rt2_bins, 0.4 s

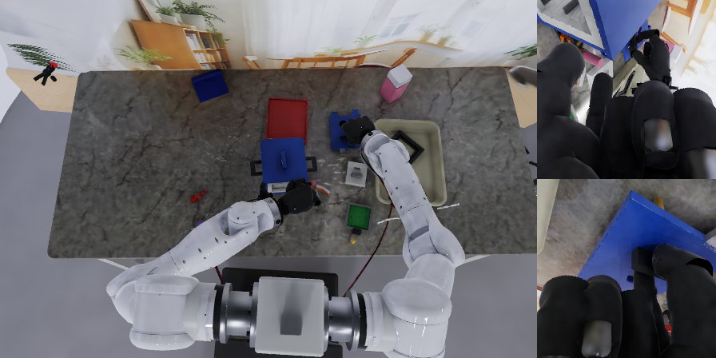R 597 -209 30, 3 33 -94, -100 -4 -5, 9, tips -2 -135 206, 2 -143 192, -25 -123 111, 3 -113 108, 6 -116 93. L 365 -43 124, 38 -12 -92, 34 -90 26, 20, tips 19 140 195, 28 165 186, -4 137 98, 19 125 96, 23 129 78. Camera -14 32 1277, 34 2 -94, 4 -100 0

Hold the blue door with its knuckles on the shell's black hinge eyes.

0 120 135 169 136 138 130 255 128 128 128 128 128 128 128 128 128 128 128 128 128 128 128 137 159 147 83 142 126 192 128 128 128 128 128 128 128 128 128 128 128 128 128 128 128
